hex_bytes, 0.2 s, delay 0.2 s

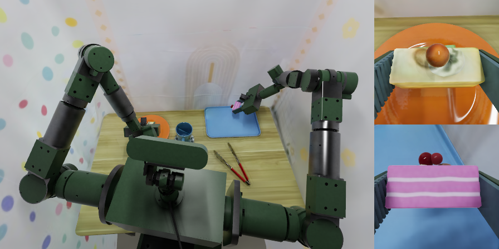R 270 863 693, -52 83 23, 40 0 92, 64. L -210 864 576, -1 69 72, 100 -1 3, 65. Camera 949, 0 83 56, 100 0 0

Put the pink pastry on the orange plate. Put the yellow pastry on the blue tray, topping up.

7A374673C62B7FEAB5625957A128256AF7E3954780
